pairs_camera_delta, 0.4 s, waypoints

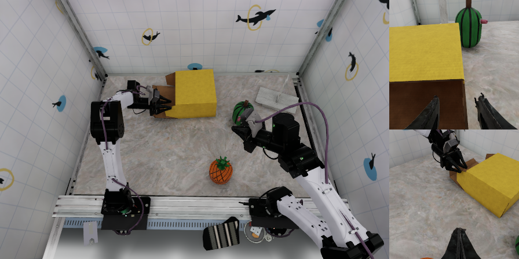R 142 -2 751, -71 -29 64, 62 -68 38, 0. L -124 -120 1033, 99 3 15, 4 88 -47, 34. Camera 946, -3 -50 -87

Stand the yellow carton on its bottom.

R: position x=+0 y=+1 z=+1 rotation rx=-0.3 ry=+0.2 rz=-0.2 | L: position x=+5 y=+17 z=+24 rotation rx=-1.8 ry=+0.8 rz=+0.2 grip=-1
